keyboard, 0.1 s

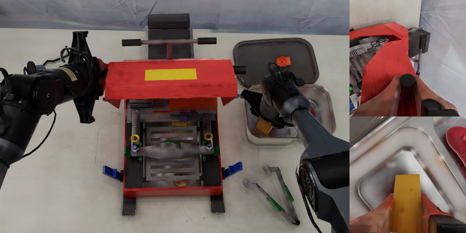R 240 965 467, 12 98 14, 81 -1 -59, 33. L -139 698 436, 34 71 62, -2 -66 75, 19. Camera 985, 0 90 44, 100 0 0

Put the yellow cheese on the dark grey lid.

R> d1 r14 x7 L> r5 w11 i1 x6
